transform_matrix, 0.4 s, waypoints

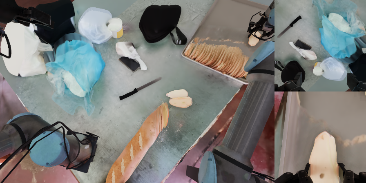R 890 -493 18, -1 -1 -100, 23 97 -2, 58. L 369 424 539, 45 1 -89, -2 100 0, 88. Camera 60 -13 892, 35 19 -92, 22 -97 -11
right matrix: -0.972 0.233 -0.008 0.890 0.233 0.972 -0.014 -0.493 0.005 -0.015 -1.000 0.018; gripper: 0.058
left matrix: -0.892 -0.022 0.451 0.369 -0.019 1.000 0.011 0.424 -0.451 0.001 -0.892 0.539; gripper: 0.088

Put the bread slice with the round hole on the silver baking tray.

right matrix: -0.973 0.229 -0.005 0.891 0.229 0.973 -0.013 -0.496 0.002 -0.014 -1.000 0.017
